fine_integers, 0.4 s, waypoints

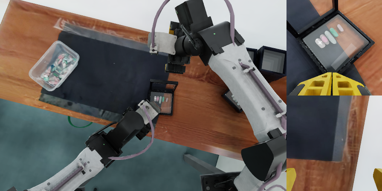R 462 -129 129, 31 27 -91, 95 -18 27, 94. L 275 -41 34, 45 -57 -69, -78 -62 1, 0. Camera 211 -18 737, 18 -2 -98, -9 -100 0
46242,-12921,12934,-23187,-20083,-6593,9400,27486,-4070,3392,23473,-11345,10006,0

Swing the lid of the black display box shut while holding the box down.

46227,-12433,12602,-22913,-20201,-6498,9400,27952,-5161,4497,23153,-11336,10379,0
